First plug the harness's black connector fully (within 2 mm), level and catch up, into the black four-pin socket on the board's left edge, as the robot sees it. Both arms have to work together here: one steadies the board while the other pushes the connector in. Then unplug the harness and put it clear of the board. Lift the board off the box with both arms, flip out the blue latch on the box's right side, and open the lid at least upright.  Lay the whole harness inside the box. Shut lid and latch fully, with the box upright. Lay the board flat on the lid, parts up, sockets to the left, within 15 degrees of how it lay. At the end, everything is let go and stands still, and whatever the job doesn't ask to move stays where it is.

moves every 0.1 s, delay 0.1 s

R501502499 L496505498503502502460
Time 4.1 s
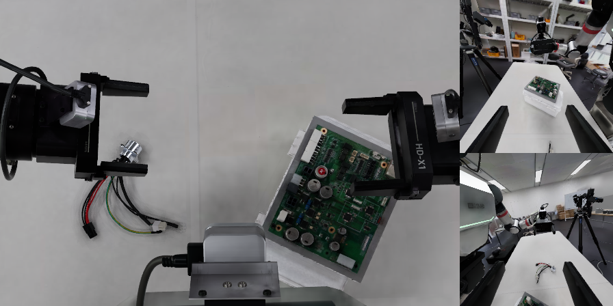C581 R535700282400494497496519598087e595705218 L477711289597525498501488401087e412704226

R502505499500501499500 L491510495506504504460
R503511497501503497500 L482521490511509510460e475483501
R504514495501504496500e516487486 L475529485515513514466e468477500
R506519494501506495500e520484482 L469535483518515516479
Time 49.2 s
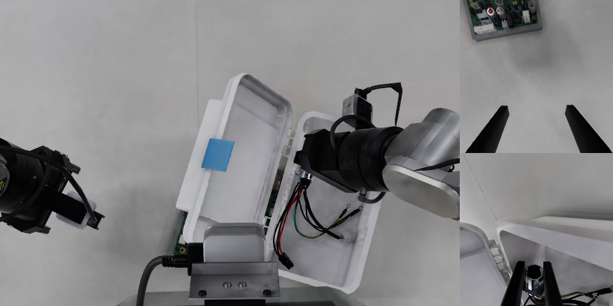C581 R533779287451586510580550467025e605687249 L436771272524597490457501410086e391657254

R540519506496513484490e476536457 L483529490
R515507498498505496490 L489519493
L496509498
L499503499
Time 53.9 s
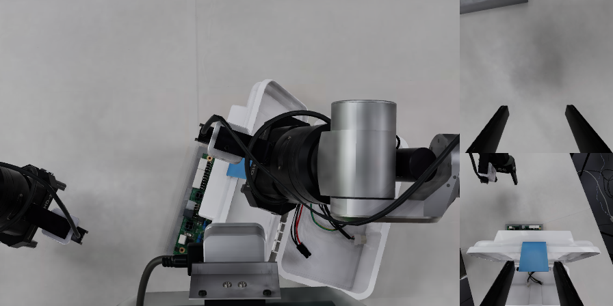C581 R511734282461591511529501596057e599679266 L429782268524596489458500409086e392665251

R500500500501500500483
R500500500501499500483
R500500499500499500491
hold
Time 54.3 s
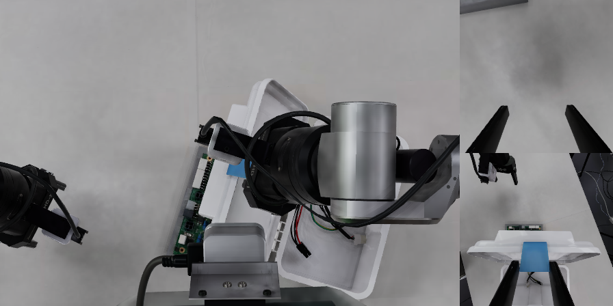C581 R511734281461591512529500596043e599679266 L429782268524596489458500409086e392665251

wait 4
R507498498
R514496495
R530495490
R543494485
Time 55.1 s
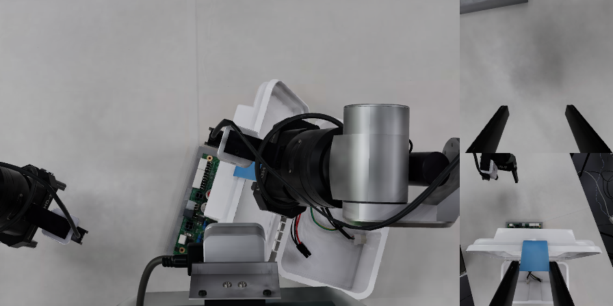C581 R516733280460591512528500596043e604675263 L429782268524596489458500409086e392665251

R552501481
R555508480
R555519479
R553526480
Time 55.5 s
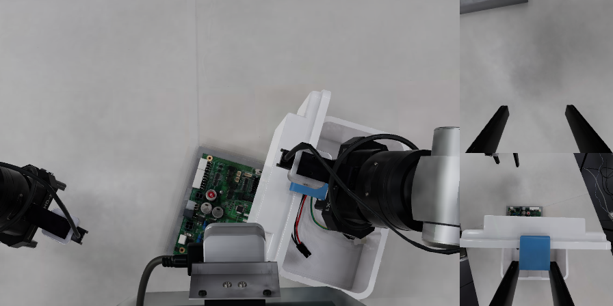C581 R537734274460591512528500596043e620659248 L429782268524596489458500409086e392665251

R549535481
R545541483
R538547485498501498500
R532551487498501497500
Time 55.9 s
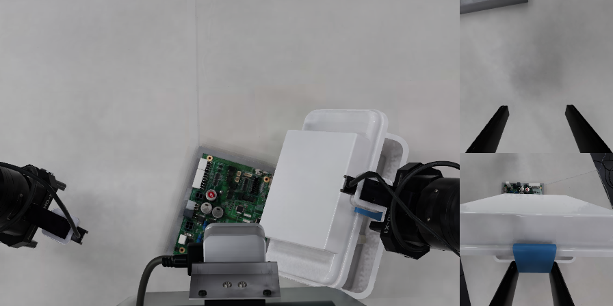C581 R557749267461591512528500596043e625651238 L429782268524596489458500409086e392665251

R521545491e499529489
R515539493499500499500e497528490
R510534495
R508532496
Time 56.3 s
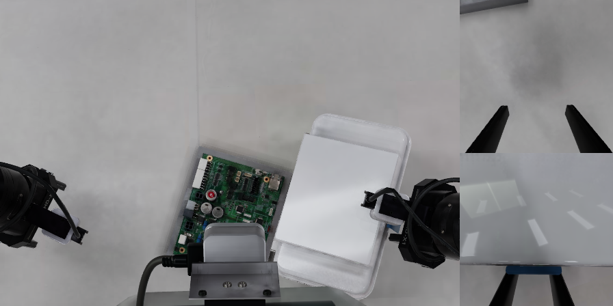C581 R566768264463592510528500596043e624661234 L429782268524596489458500409086e392665251

R505529497501501502500
R502527498501501503500
R499518500503500508500
R490508499503500512500
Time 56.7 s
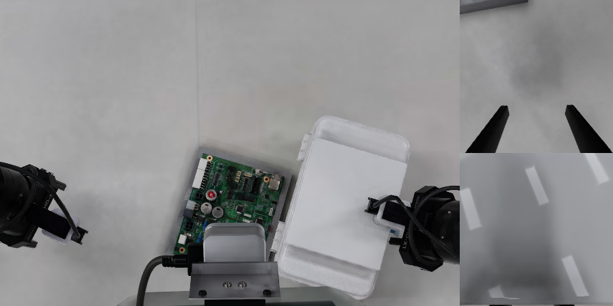C581 R568779263459590512529500596043e622668236 L429782268524596489458500409086e392665251

R498503502503500508500
R498503505506499514500
R494503506508499522500
R492502502508498523500
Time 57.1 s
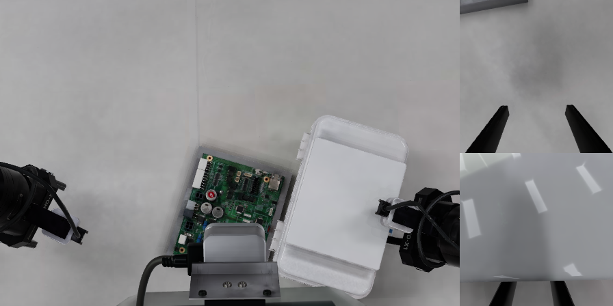C581 R565781265441579519531500595043e617669248 L429782268524596489458500409086e392665251

R492503501508498521500e488534489
R493502500505499515500e493528484
R496502499503500509500
R498502499501500505500
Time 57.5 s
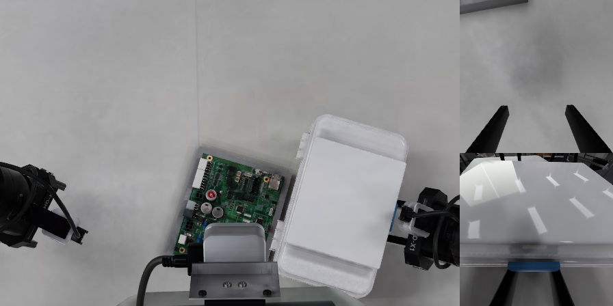C581 R562781266422558524529499596043e612679247 L429782268524596489458500409086e392665251

R498501499
hold
hold
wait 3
R499501499500500500540
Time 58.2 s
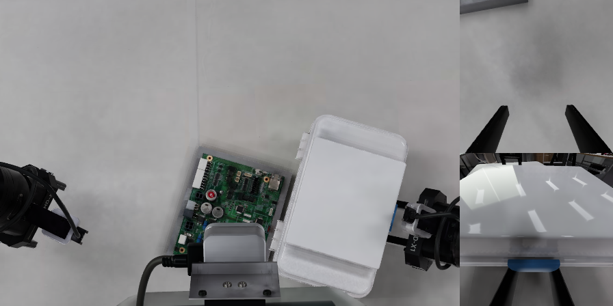C581 R562781266420556524529500596043e611681247 L429782268524596489458500409086e392665251

R499501499500500500540
R500500500500500500531
R500499501501500500511
hold
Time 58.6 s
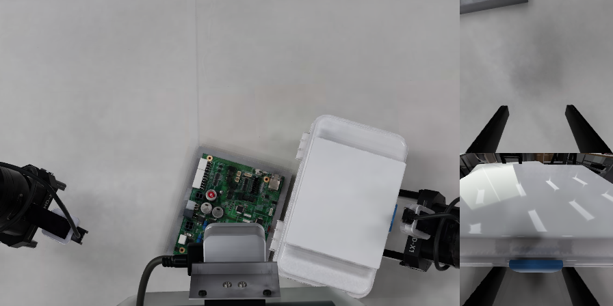C581 R562781265420556524529500596084e611682247 L429782268524596489458500409086e392665251

hold
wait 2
R507496498
R513491496
R519482492499500497500
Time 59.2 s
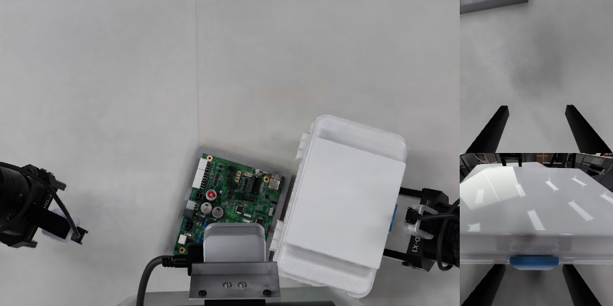C581 R564780265421555525529499596085e613679246 L429782268524596489458500409086e392665251

R522474490498500495500e523464488
R517462495496499489500e527443487
R510453499494500484500
R499452502495500484500
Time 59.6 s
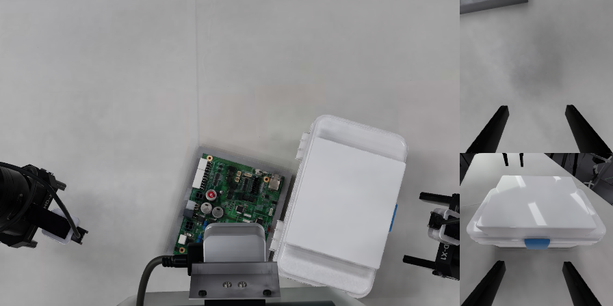C581 R572767262429567521529500596085e621662242 L429782268524596489458500409086e392665251

R494457500495500485500
R481467500495501488500
R471477500496501490500
R457487500497501493500
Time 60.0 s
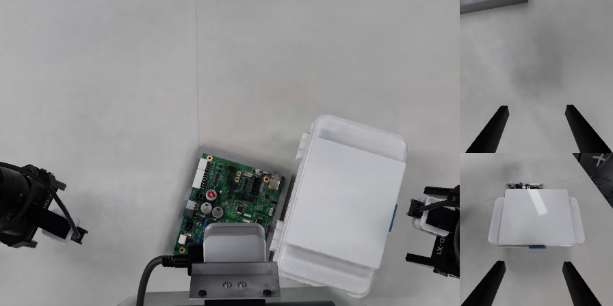C581 R568752262446582517530500595085e625643239 L429782268524596489458500409086e392665251

R449495499498502494500
R439498501499503494500
R436497501498503495500
R437498500498503495500
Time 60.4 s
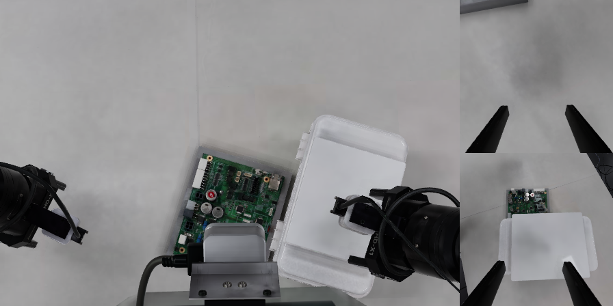C581 R546750261456588515533501594085e623657238 L429782268524596489458500409086e392665251

R436497502499503495500
R437498501498502495500
R437498500498502496500e436567523
R437499501498502495500e427555523
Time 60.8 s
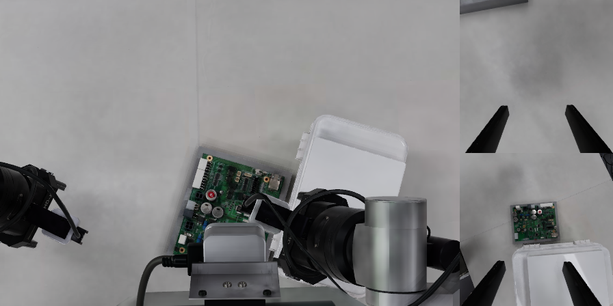C581 R521750260465593514537500593085e606687248 L429782268524596489458500409086e392665251

R437499501498503495500
R440501500498502495500
R444503500498502494500e428481562
R456512504500500494500e441483540
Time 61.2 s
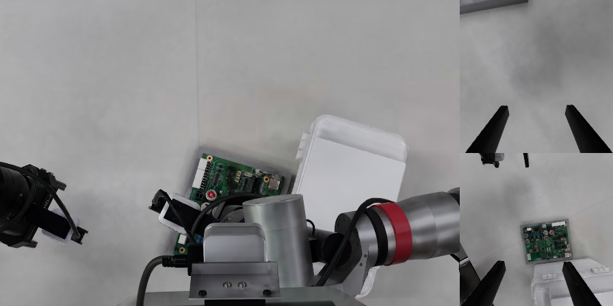C581 R495751259473596511543502590085e575700259 L429782268524596489458500409087e392665251

R464521503500500496500
R478536499499501497500
R487545499e484505495
R496551499e491506493
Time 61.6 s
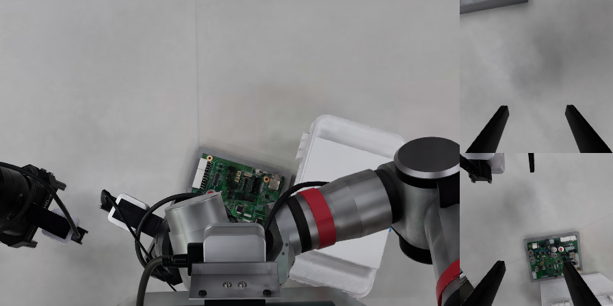C581 R482762259478597511543500590085e558699265 L429782268524596489458500409087e392665251

R499550501
R502538499
R501524498
R499511499
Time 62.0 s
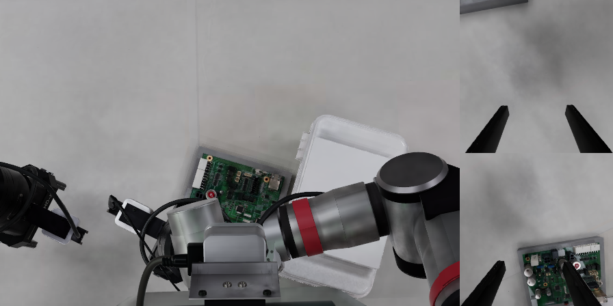C581 R481780260478597511543500590085e555701262 L429782268524596489458500409087e392665251

R500503499
hold
hold
R500492501 L500500500500500500460
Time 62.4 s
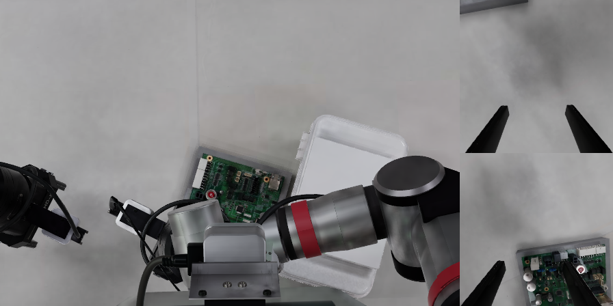C581 R481782260478597511543500590085e555702261 L429782268524596489458500409087e392665251

R501485502 L500500500500500500460
R502468506 L500500500500500500466
R503455508 L500500500500500500485
R505449511 L500500500500500500495
